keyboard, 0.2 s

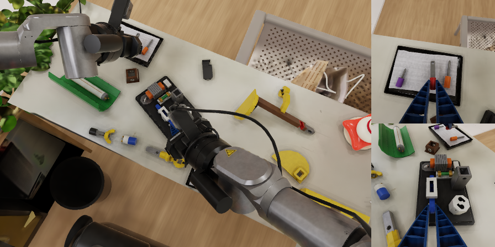R -28 714 208, -46 68 57, 78 0 63, 10. L -156 712 456, 21 80 56, 96 -5 -29, 10. Camera 758, 0 96 29, 100 0 0

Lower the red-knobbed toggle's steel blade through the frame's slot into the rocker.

R> x10 L> d4 r26 s32 k8 q12 l8 x10
